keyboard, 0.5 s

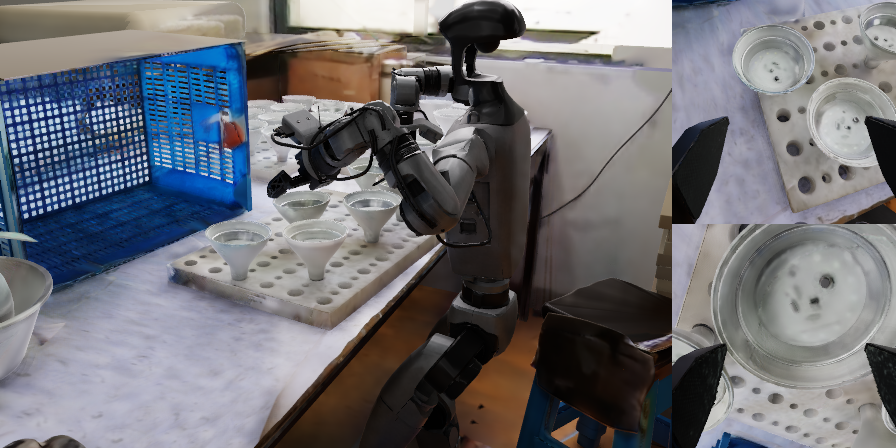R 137 438 1473, -3 100 2, -1 2 -100, 78. L -70 348 1071, -50 60 62, 75 -5 66, 82. Camera 590, 0 36 93, 100 0 0

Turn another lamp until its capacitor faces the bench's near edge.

R> a51 r13 w89 k3 q18 j13 x13
